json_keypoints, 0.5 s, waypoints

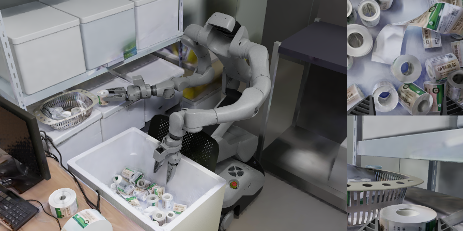R 472 -401 351, 78 -62 -2, -62 -78 6, 59. L 592 123 189, 15 -20 -97, -3 -98 19, 71. Camera 1482 1007 1381, -61 -56 -56, -67 74 0
{"right": {"points": [378.1, -325.9, 354.4, 496.4, -369.8, 349.1, 447.2, -431.7, 353.8]}, "left": {"points": [574.0, 146.9, 305.0, 590.9, 78.6, 197.6, 593.4, 168.2, 179.9]}}

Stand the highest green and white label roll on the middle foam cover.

{"right": {"points": [393.9, -350.7, 332.0, 508.0, -403.0, 329.7, 459.2, -457.9, 332.0]}, "left": {"points": [581.9, 90.2, 253.4, 595.4, 31.3, 140.2, 573.3, 118.6, 128.6]}}
